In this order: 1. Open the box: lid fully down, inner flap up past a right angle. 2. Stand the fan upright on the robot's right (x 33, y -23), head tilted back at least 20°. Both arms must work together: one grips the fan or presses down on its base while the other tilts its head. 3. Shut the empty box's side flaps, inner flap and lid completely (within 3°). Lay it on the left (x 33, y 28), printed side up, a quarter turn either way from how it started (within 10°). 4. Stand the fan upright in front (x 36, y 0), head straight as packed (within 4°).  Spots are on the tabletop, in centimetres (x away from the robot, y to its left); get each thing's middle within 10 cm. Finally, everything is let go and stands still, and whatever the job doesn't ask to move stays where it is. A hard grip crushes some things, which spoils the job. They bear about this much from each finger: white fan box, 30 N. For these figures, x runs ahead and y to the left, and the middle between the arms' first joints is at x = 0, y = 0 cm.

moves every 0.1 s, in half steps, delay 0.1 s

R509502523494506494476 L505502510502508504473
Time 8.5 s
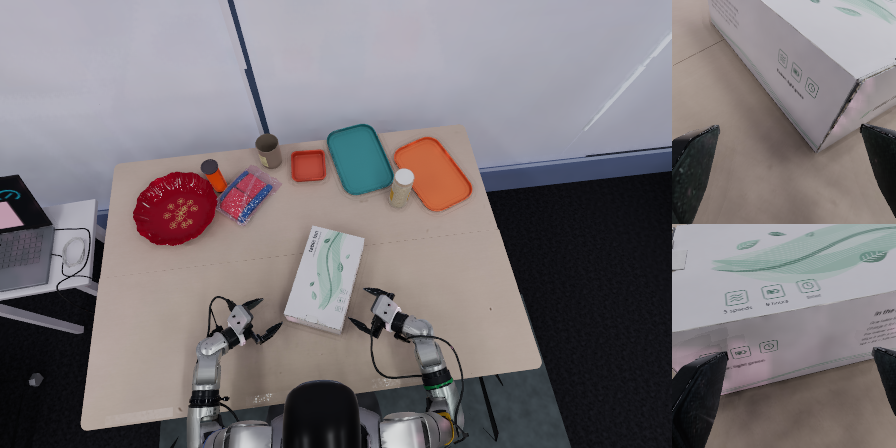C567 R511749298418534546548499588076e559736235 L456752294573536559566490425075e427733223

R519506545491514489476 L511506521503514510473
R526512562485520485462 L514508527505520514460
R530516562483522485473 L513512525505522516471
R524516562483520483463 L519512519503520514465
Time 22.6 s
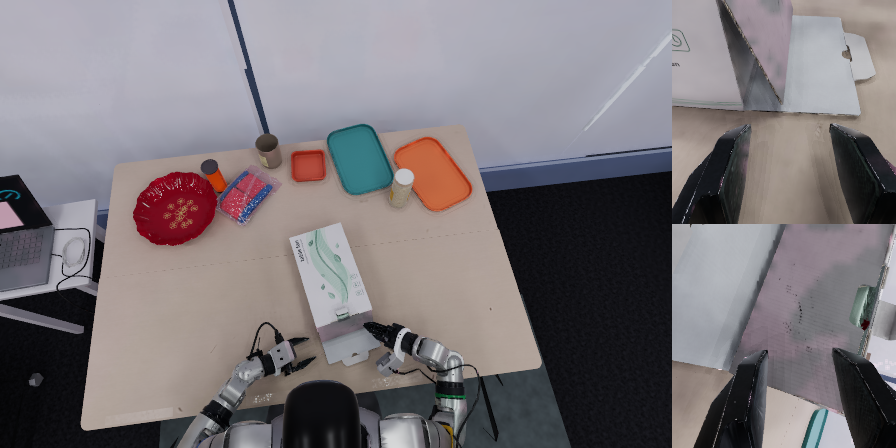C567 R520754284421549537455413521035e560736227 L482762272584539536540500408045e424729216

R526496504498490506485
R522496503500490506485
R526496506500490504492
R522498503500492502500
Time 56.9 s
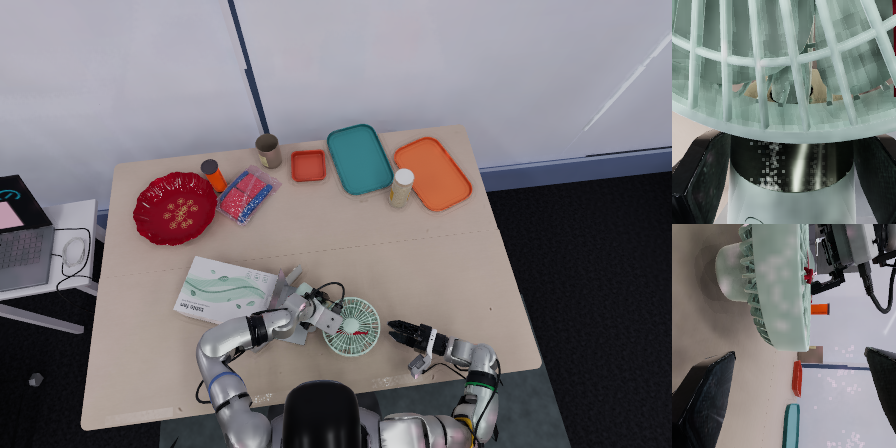C567 R535744283408518536488403520080e571722233 L488754296527595517454528415064e438702266

R538500504467512516500 L533438514499476478490
R516508505463518522500 L537456514501470476490
R503502510464522526500 L543466519502462474490
R503496516466524526500 L545470517504462474490
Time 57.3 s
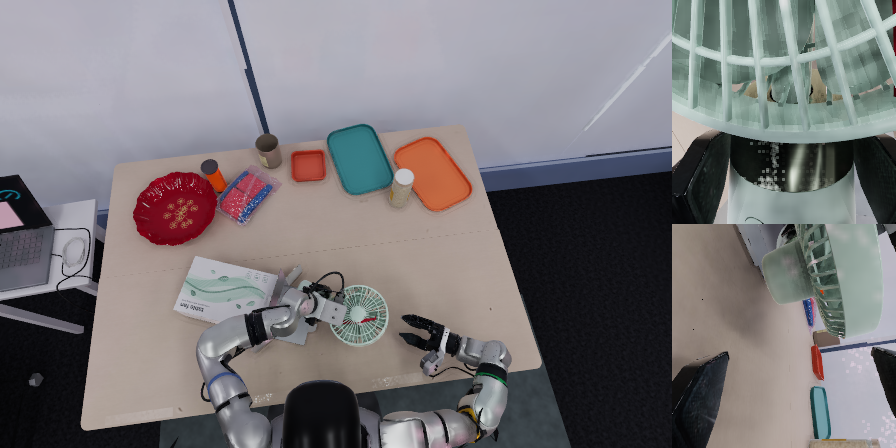C567 R538745283409517539499407538080e572718236 L493748298534592520471531409064e440702267

R503498520466526526500 L543474519504460474490
R503500520464526526500 L539472518504460474490
R501504518464524526500 L539472520504460474490
R499506516462522528500 L539470520506460474490
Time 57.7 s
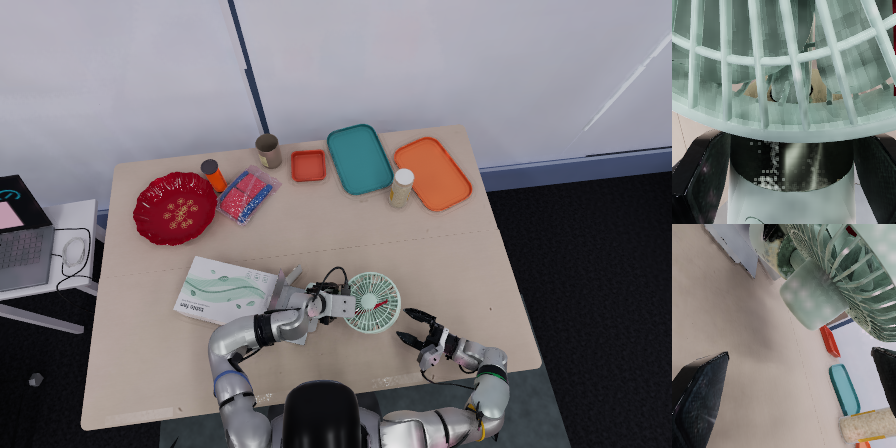C567 R537745286414512549521420556080e572714238 L501745300542586530501532405064e446708268

R499508516460516528500 L541470520506460474490
R499510514460512526500 L539470520505460476490
R499512512458510526500 L537470522505460476490
R499516510456508525500 L535472522505458476490
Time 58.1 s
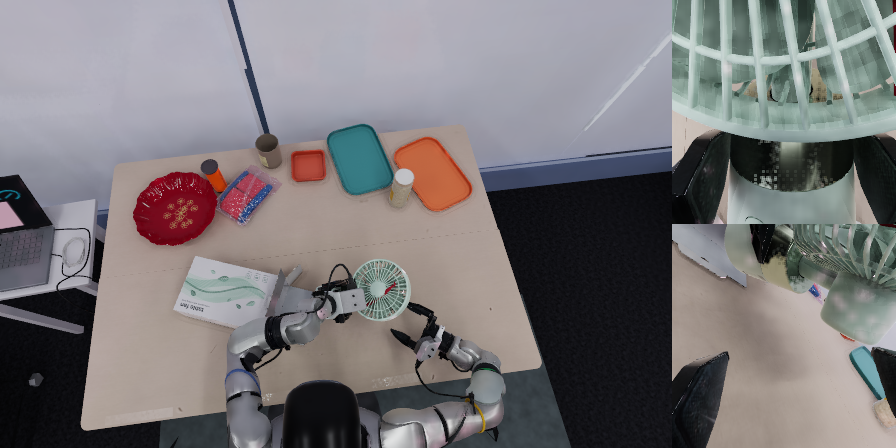C567 R536745289415510551533436569080e572714241 L508743301545581538524530408064e453714268

R495514512458506528500 L533472524505458476490
R497516512458506528500 L530470528507456476490
R497514514458506526500 L533474518506464472490
R497514516458506526500 L535476510508470466490
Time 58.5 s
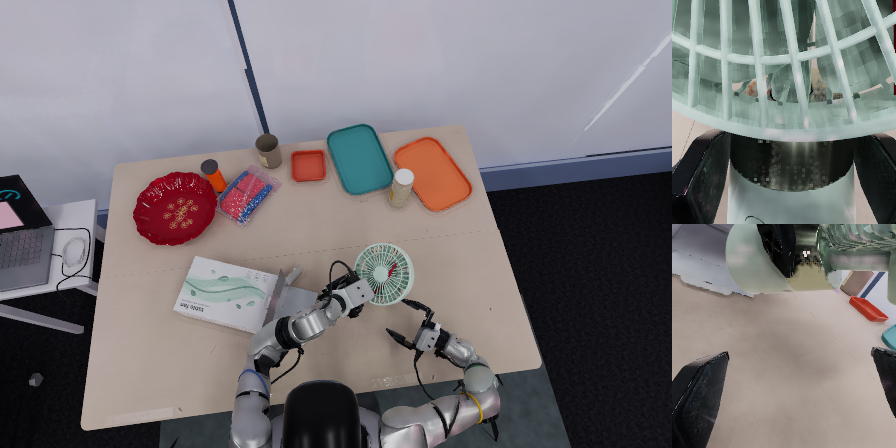C567 R534747291414508550543461581080e571714243 L512740305543574552551527419064e460720266

R495512516460504526500 L528484508514480463490
R493512516460504526500 L521484511520484459490
R493508518460504526500 L519478509529494458490
R491508518460504526500 L520480505533498458490
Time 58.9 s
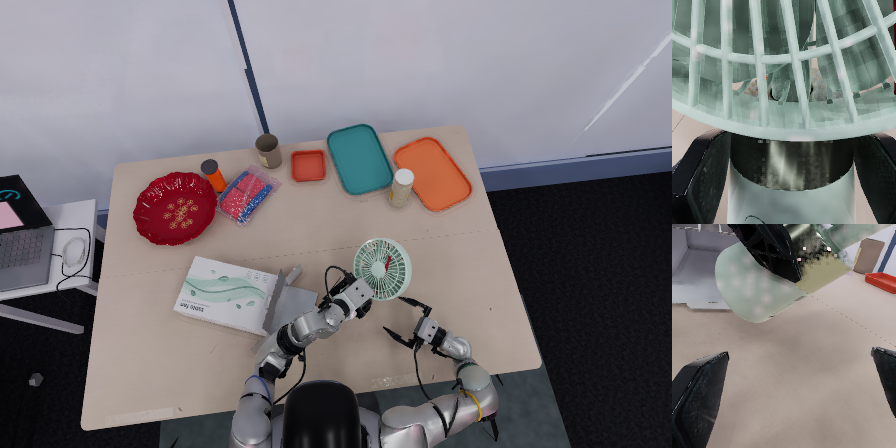C567 R532749293414507550550492586080e570715244 L514742306552560562567517427064e459728260

R495504512475502517500 L520480501535504456490
R500500508490500507500e500506492 L524478497535504454490e452534459
R502498504e503506490 L528472494535506452490
L526474494533506452490
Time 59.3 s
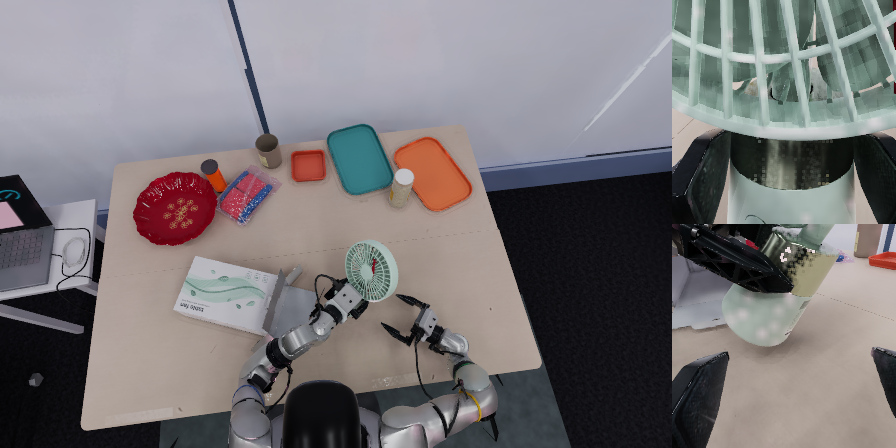C567 R532749294414505551552504586080e570715244 L514744307560540569571513431064e452734253

L527476492533506452490
L520476495535506454490
L520474493535506454490
L521472491533506452490
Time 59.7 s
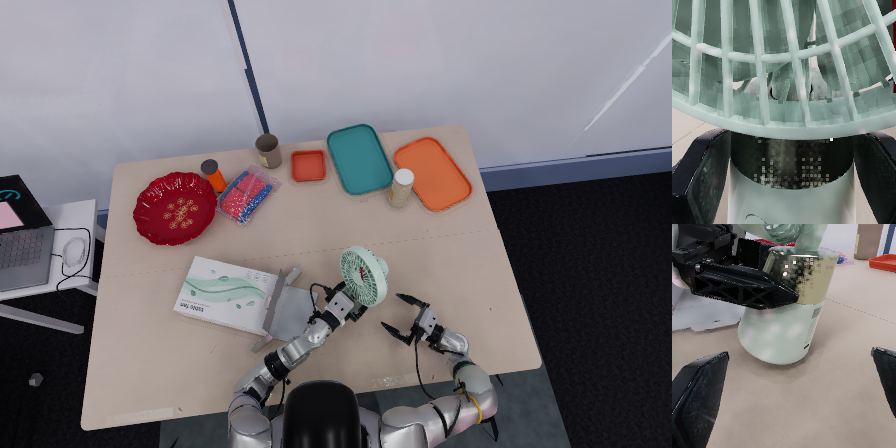C567 R532749295414505551551502586080e570716243 L515746308566515573574506433064e450739246

L521482487528506460490
L519490485524506469490
L517496485519506479490
L519494483513506485490
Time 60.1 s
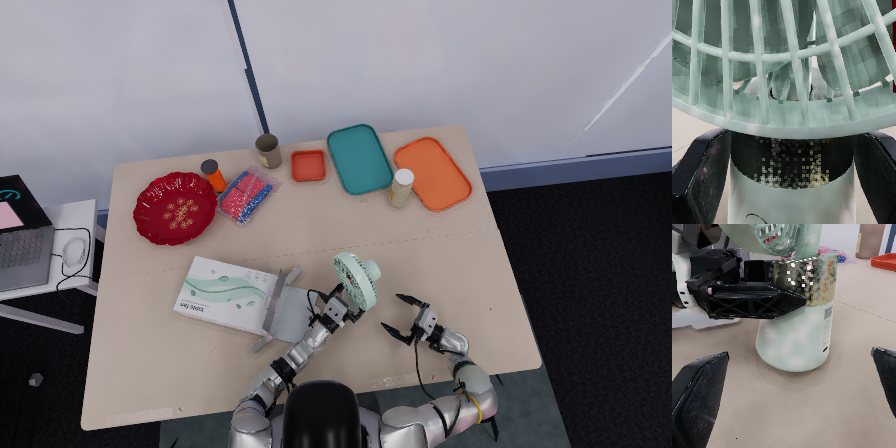C567 R531749294414506550550502586080e570716243 L515748309567496574574501433064e453742242

L519494483509506488490
L517498485506506492490
L519502485504506494490
L519508485502506496490
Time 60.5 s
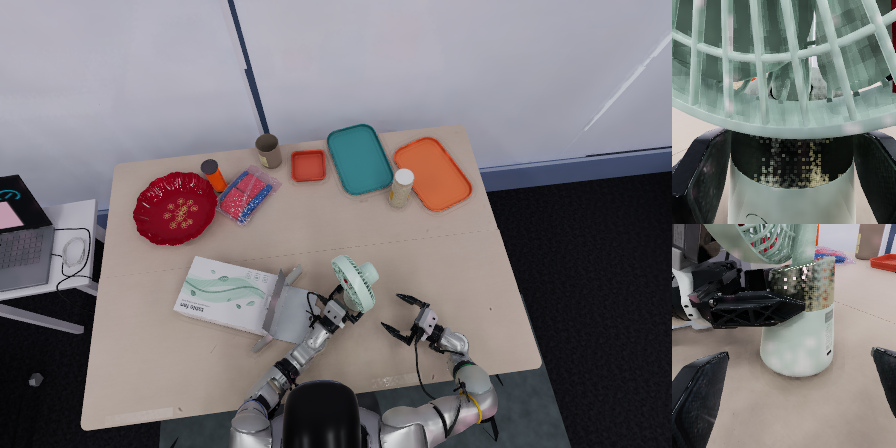C567 R531749295414506550550502586080e570716243 L515748309566490574574500433064e455742242

L519506485500506498490
L519506485500506500490
L519504485500506502490
L519504485498506502490
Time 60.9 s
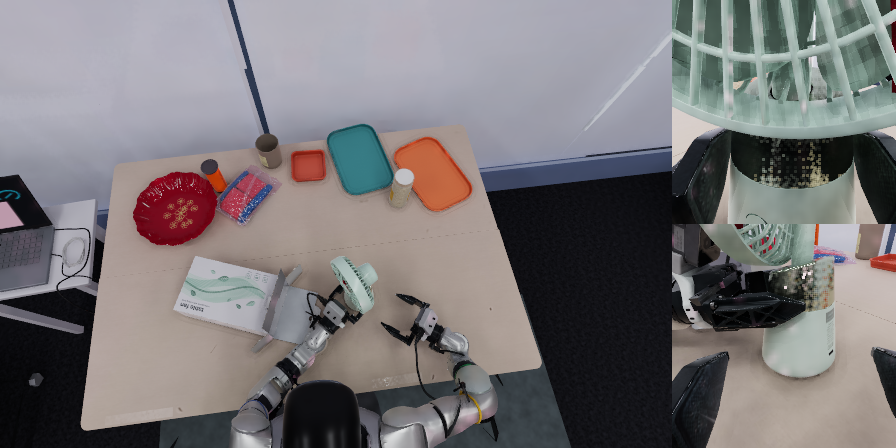C567 R532749295414506550550502586080e570716243 L515748309566489574575500433064e456742242

L517504485498506502490
L517504485498506500490
L517504485500506500490
L513504487
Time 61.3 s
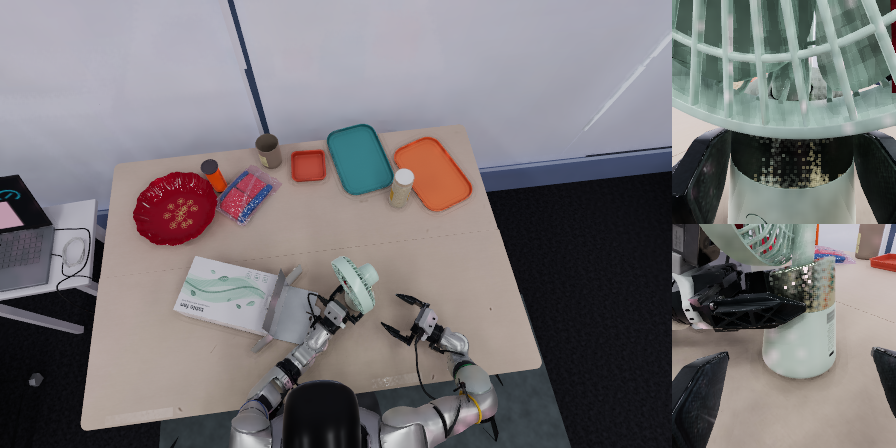C567 R532749295414506550550502586080e570716243 L516748308567489574574500433064e456742242

L509504490
L504504496
L502502498
hold
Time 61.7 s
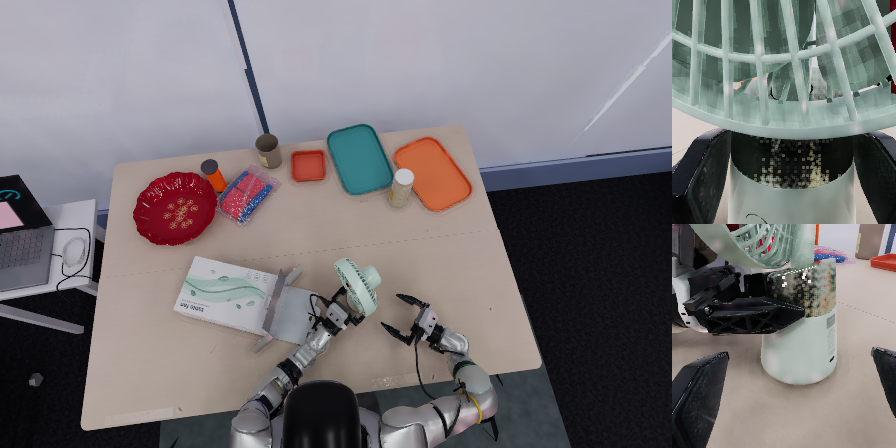C567 R532749295414506550550502586080e570716243 L517748307568489573573500432064e457742242

hold
hold
L500502500498500500517
L500502500498500500517
L498500500500500500515
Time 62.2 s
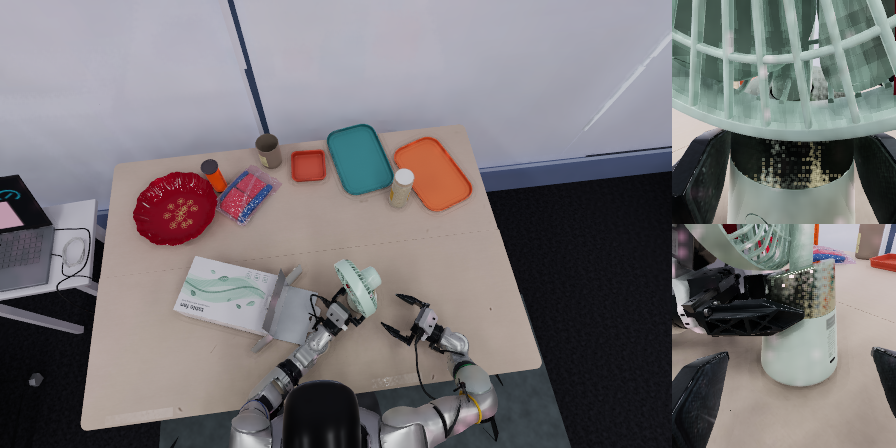C567 R532749295414506550550502586080e570716243 L518751306569492572572500431078e457742242

L494486506
L496486506
L496490506
L498494504
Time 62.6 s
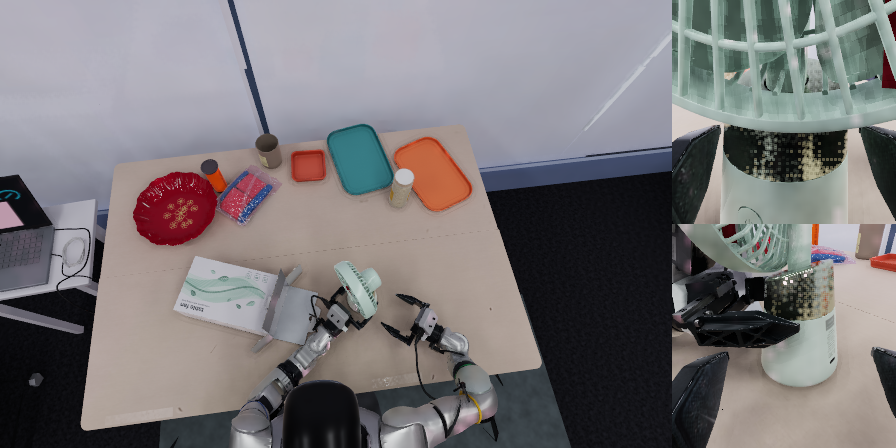C567 R532749295414506550550502586080e570716243 L518750306569490572572500431080e455742240

L477494481
L458494457
L455494449
L463478448494502504500
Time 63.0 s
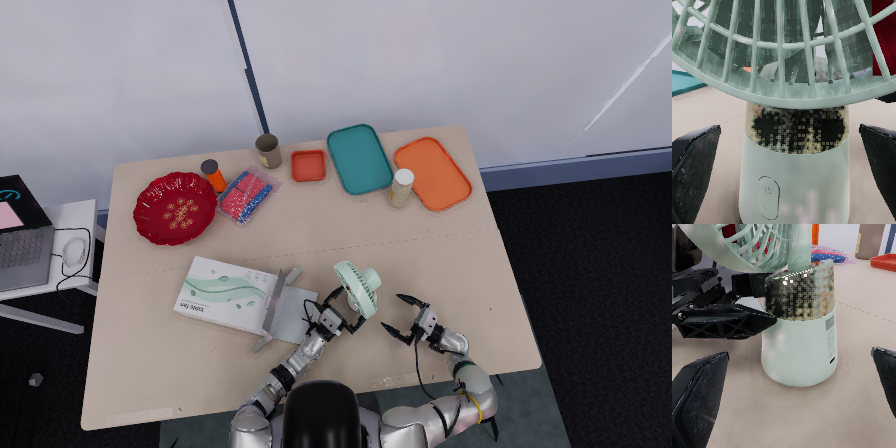C567 R532749295414506550550502586080e570716243 L511749300568490572573500431080e448742236

L463462448489502509500
L467462452487502511500
R475502519 L474456458485502511500
R452504537 L472454464483500513500
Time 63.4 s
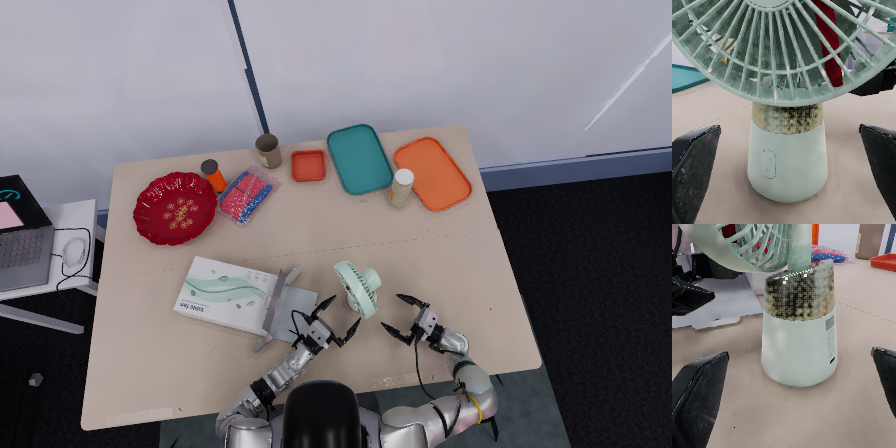C567 R531749295414506550550502586080e570716244 L506743293569498572572501431080e439740231

R439506545 L470452468481500515500
R460508528 L481470477485500511500
R467508522 L491490487490500505500
R467504524 L496500498
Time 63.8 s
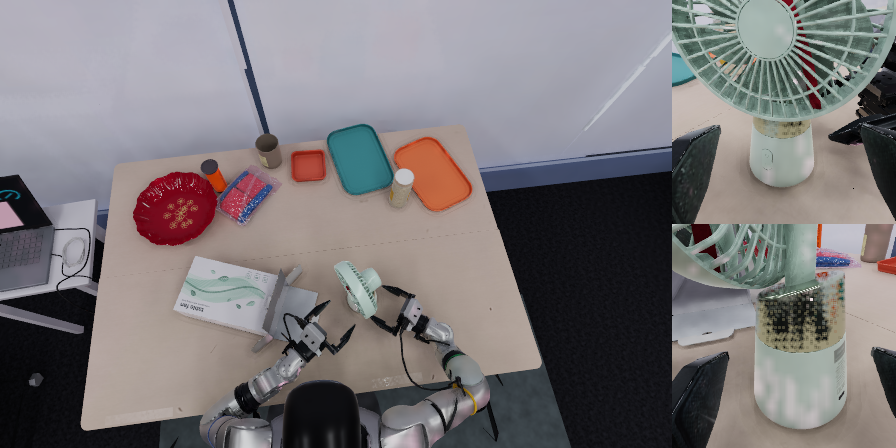C567 R522750302414506550550502586080e567718249 L502736289570508571571500430080e433737231

R461502524 L494504502
R475502515 L494504502
R481500513 L494504502
R481498513 L496502500
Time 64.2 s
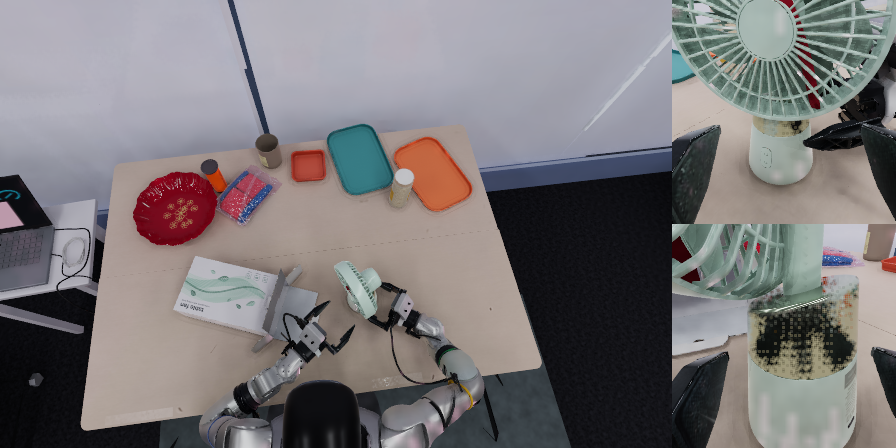C567 R517751304414506550550502586080e565719251 L502736289569508572572500430080e433737231

R479498513
R479498511
R481498511
R481496511e494508502
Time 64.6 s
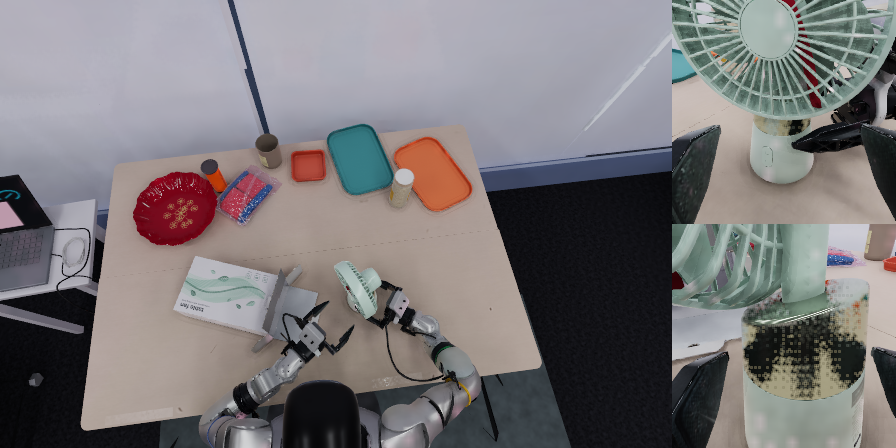C567 R515751306414506550550502586080e564720252 L502736289569509572572500430080e432737231

R481496511
R487492511
R491492510502500502460
R494492506502500502460
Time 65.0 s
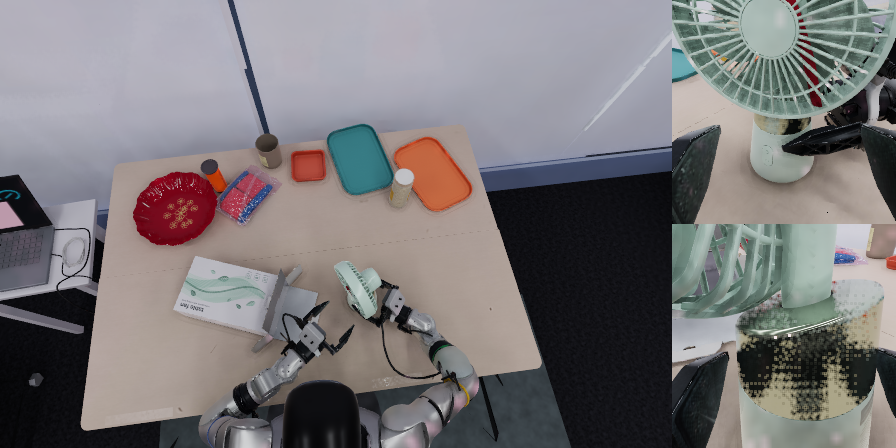C567 R513752307414507550550502586068e563721252 L501736289569509572572500431080e432737230

R496492506502500502460
R496492504502500502460
R496492504502500502460
R496492504
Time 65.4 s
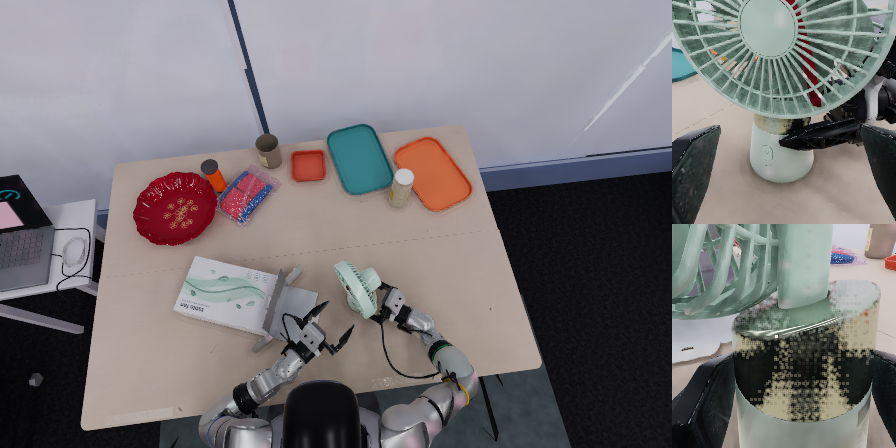C567 R513752307414507550551502586068e563721252 L501736289569509572572500431080e432737230

R496494504
R496494502
R498494502
R500494502
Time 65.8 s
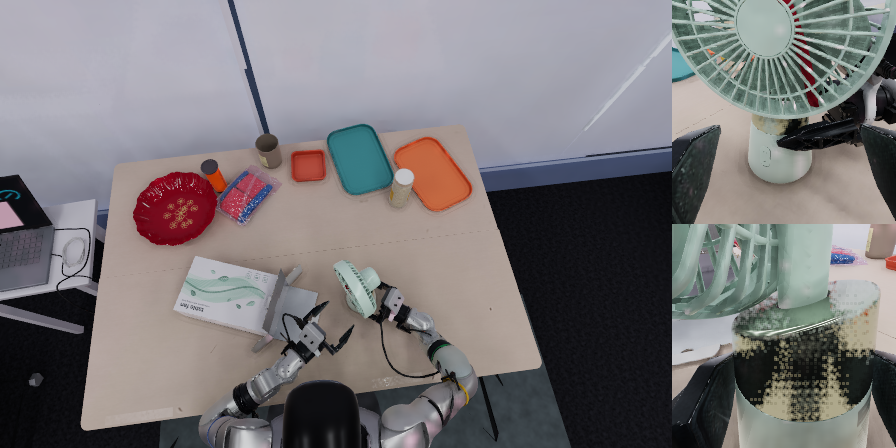C567 R513752307414507550550503586068e563721252 L501736289569509572572500431080e432737230

R500494502
R500496502
R500496500
R500496502
R500496500
hold
R514478507502516500490
R529458514502532500490
R537464514502542500490 L508496506
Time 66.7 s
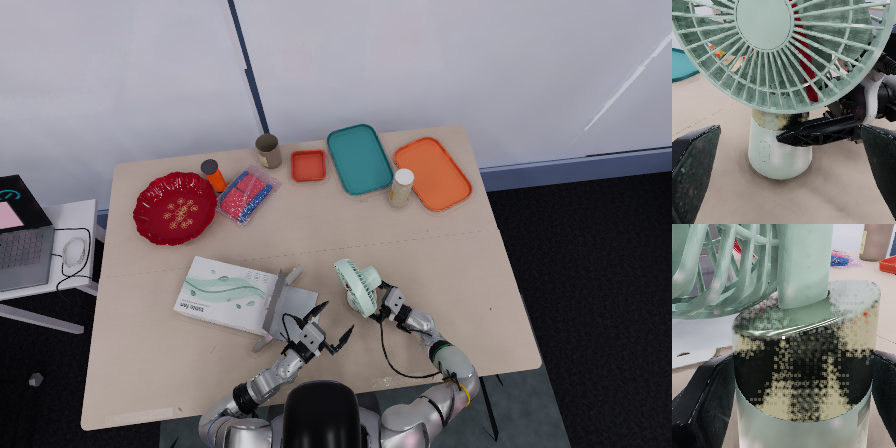C567 R516748309419507559559501581068e565719251 L501736289569509572572500431080e433737231

R527484510500542500490 L515488515500502500500
R523500509500542500490 L521484519
R531504510500546500490 L521484521498504500500
R533502510500546500490 L519486521498504500496
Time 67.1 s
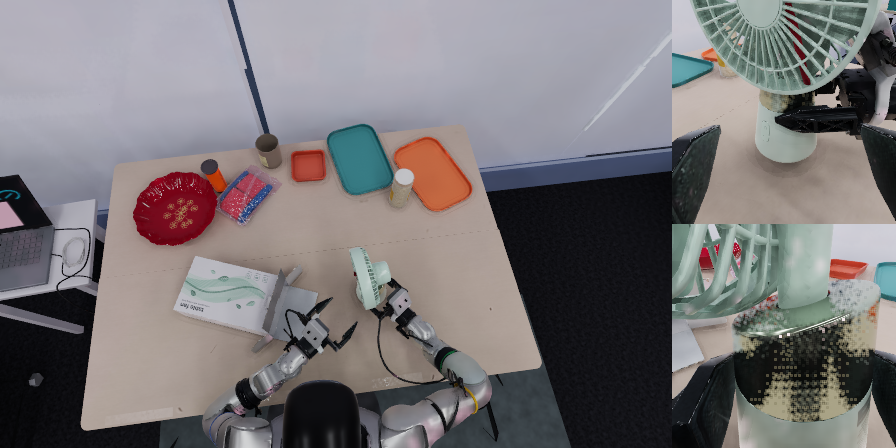C567 R522746312441507580580501559068e568715248 L505734292570509570571500429079e435737235

R536502508502544500490 L519484521
R535502510502544498490 L521484521498502500500
R533502510502544498490 L521484521496502498500
R531500510500544500490 L519484521
